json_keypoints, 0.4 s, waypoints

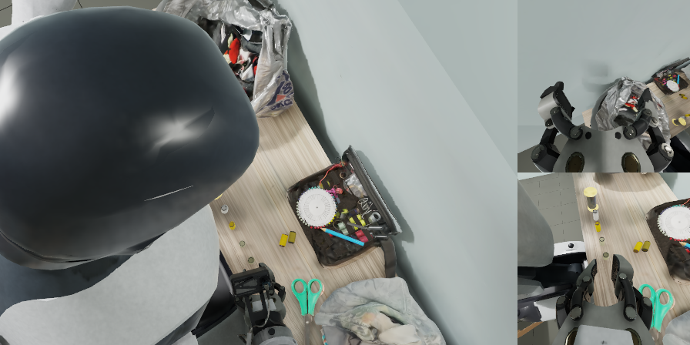R 158 -93 44, 18 84 -51, 97 -23 -3, 27. L 353 438 329, 88 -38 -30, -39 -92 1, 121. Camera 122 -185 1204, 12 22 -97, 88 -47 0
{"right": {"points": [136.0, -193.8, 104.9, 135.5, -87.6, 44.3, 180.8, -98.3, 43.1]}, "left": {"points": [247.3, 483.2, 364.7, 324.9, 373.3, 329.7, 380.1, 502.6, 328.3]}}

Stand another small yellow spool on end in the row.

{"right": {"points": [201.3, -173.0, 146.7, 160.6, -95.5, 62.3, 198.9, -85.4, 62.4]}}
